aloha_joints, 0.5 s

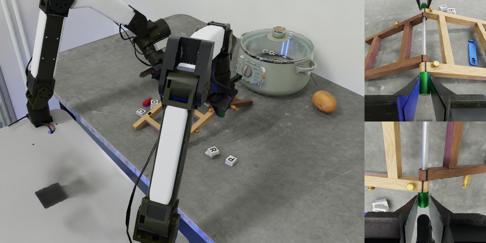R joints 33 122 108 -69 5 -60, 382 -77 77, 11 -1 -99, 99 4 11, 14. L joints -6 110 69 -31 52 76, 376 121 71, 9 -80 -59, -99 -4 -10, 14. Camera -263 -715 736, 49 62 -61, 78 -62 0
[-0.109, 1.913, 1.211, -0.543, 0.900, 1.333, 0.16, 0.581, 2.136, 1.886, -1.204, 0.086, -1.051, 0.16]

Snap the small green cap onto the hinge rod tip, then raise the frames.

[-0.101, 1.896, 1.377, -0.647, 0.896, 1.430, 0.00, 0.595, 2.089, 1.976, -1.221, 0.189, -0.996, 0.00]
